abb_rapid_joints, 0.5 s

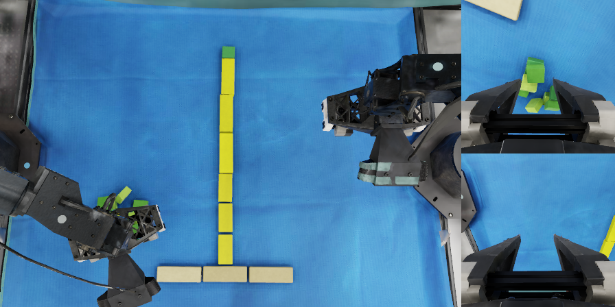R joints -8 -17 35 0 72 -98, 41 -220 164, 0 -1 -100, 0 100 -1, 47. L joints -24 6 34 -1 51 45, -132 182 52, 0 3 -100, -36 93 2, 47. Camera -158 8 801, 23 -2 -97, 0 -100 2
T_ROB_R: MoveAbsJ [-8.0,-17.0,35.1,-0.2,72.4,-97.9], vmax, fine, tool0;
T_ROB_R: g_MoveTo 47.1;
T_ROB_L: MoveAbsJ [-24.3,5.6,34.1,-1.0,51.3,45.0], vmax, fine, tool0;
T_ROB_L: g_MoveTo 46.7;

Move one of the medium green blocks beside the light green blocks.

T_ROB_R: g_MoveTo 47.9;
T_ROB_L: MoveAbsJ [-24.5,7.7,35.2,-0.8,48.2,44.8], vmax, fine, tool0;
T_ROB_L: g_MoveTo 47.8;
